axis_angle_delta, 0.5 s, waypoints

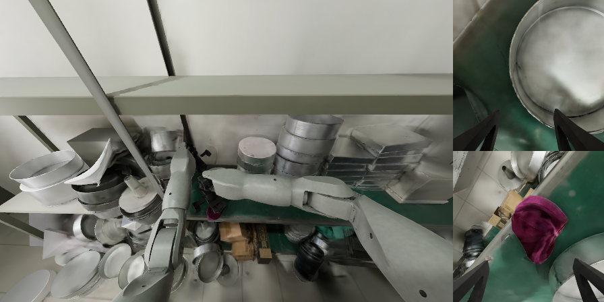R 527 132 95, 4 -6 -100, 80 61 0, 89. L 764 229 129, 22 -25 -94, -79 -61 -2, 59. Base. Camera 153 62 730, 80 0 -60, -1 -100 -1

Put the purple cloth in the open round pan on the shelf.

right position: 0.0 0.0 0.4; rotation: -0.94 -0.19 0.28 0.4; gripper: 9.0
left position: 0.2 0.0 0.2; gripper: 6.0
base: 0.0 0.0 0.0
